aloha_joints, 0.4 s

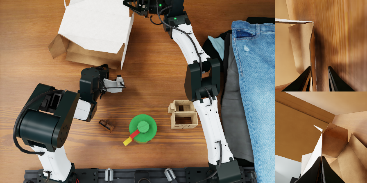R joints 14 170 151 17 -69 67, 613 53 162, 14 99 -2, 37 -7 -93, 2. L joints -16 113 32 50 0 88, 412 138 21, 83 -23 -51, -50 11 -86, 25. Camera 29 35 866, 32 -3 -95, -1 -100 2
[-0.274, 1.972, 0.552, 0.875, 0.002, 1.544, 0.27, 0.243, 2.959, 2.644, 0.294, -1.201, 1.175, 0.03]

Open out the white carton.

[-0.316, 1.631, 0.478, 0.635, -0.099, 1.360, 0.11, 0.242, 2.945, 2.613, 0.285, -1.176, 1.167, 0.00]
